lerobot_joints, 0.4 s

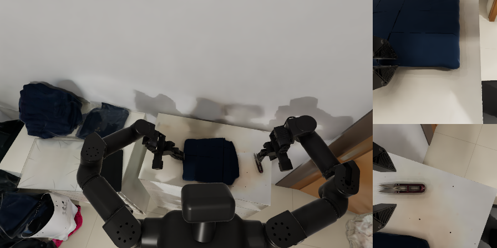R joints -86 -65 85 -85 19 -79 75, 388 -349 117, 0 0 -100, -16 99 0, 50. L joints -98 46 -118 -89 -27 -46 -17, 410 88 48, -3 -57 -82, 4 82 -57, 10. Camera -47 45 1243, 49 2 -87, 3 -100 0
{"right_j1.pos": -86.2, "right_j2.pos": -65.2, "right_j3.pos": 84.9, "right_j4.pos": -85.4, "right_j5.pos": 19.2, "right_j6.pos": -79.1, "right_j7.pos": 74.8, "right_grip.pos": 49, "left_j1.pos": -97.8, "left_j2.pos": 46.5, "left_j3.pos": -118.2, "left_j4.pos": -88.5, "left_j5.pos": -26.6, "left_j6.pos": -45.7, "left_j7.pos": -17.4, "left_grip.pos": 9}

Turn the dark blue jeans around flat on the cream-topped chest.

{"right_j1.pos": -86.2, "right_j2.pos": -65.2, "right_j3.pos": 84.9, "right_j4.pos": -85.4, "right_j5.pos": 19.2, "right_j6.pos": -79.1, "right_j7.pos": 74.8, "right_grip.pos": 50, "left_j1.pos": -98.1, "left_j2.pos": 46.5, "left_j3.pos": -118.0, "left_j4.pos": -88.6, "left_j5.pos": -26.5, "left_j6.pos": -45.7, "left_j7.pos": -17.5, "left_grip.pos": 0}
